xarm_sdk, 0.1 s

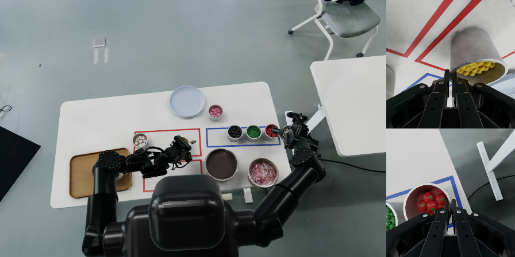R 457 -502 65, 41 -3 -91, -32 -94 -11, 6. L 405 -26 67, 45 -37 -81, 75 65 12, 7. Camera -36 -47 1313, 40 -1 -91, -7 -100 -2
right.set_servo_cartesian([456.7, -502.5, 64.8, -173.0, -23.6, -21.8])
right.set_gripper_position(61)
left.set_servo_cartesian([404.6, -25.6, 67.4, 171.8, 35.0, 126.2])
left.set_gripper_position(63)

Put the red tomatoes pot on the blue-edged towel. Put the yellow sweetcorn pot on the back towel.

right.set_servo_cartesian([455.7, -503.2, 63.8, -172.9, -23.7, -22.3])
right.set_gripper_position(351)
left.set_servo_cartesian([401.8, -27.4, 66.1, 171.9, 34.9, 125.7])
left.set_gripper_position(350)
